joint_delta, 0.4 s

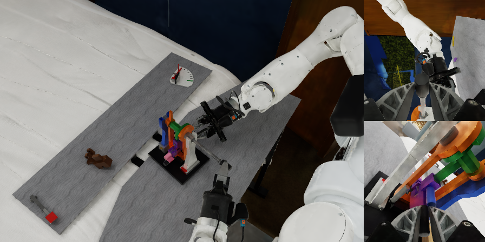R joints -7 -31 -38 -105 17 -20 -15, 425 -59 219, 46 83 -30, 71 -15 69, 14. L joints 51 -12 3 -125 49 -9 40, 261 29 304, 34 -94 6, -1 -7 -100, 18. Camera 108 450 1038, 36 -52 -78, -82 -57 0

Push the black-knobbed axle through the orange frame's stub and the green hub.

R500500500500500500500486 L469453474550462469474482
